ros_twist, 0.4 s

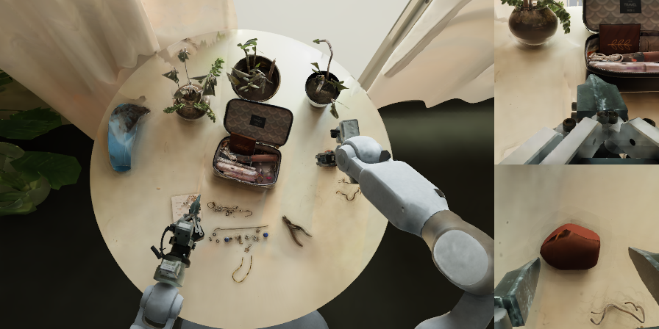R 593 -138 54, 22 3 -98, 29 -96 4, 77. L 416 225 98, 95 -12 -27, -13 -99 -1, 0. Camera 269 71 1353, 20 3 -98, 15 -99 0

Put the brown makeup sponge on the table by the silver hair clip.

right_twist: {linear: {x: -0.001, y: 0.010, z: -0.054}, angular: {x: 0.07, y: -0.02, z: -0.32}}
right_gripper: {position: 0.078}
left_twist: {linear: {x: 0.000, y: 0.000, z: 0.000}, angular: {x: 0.00, y: 0.00, z: 0.00}}
left_gripper: {position: 0.000}
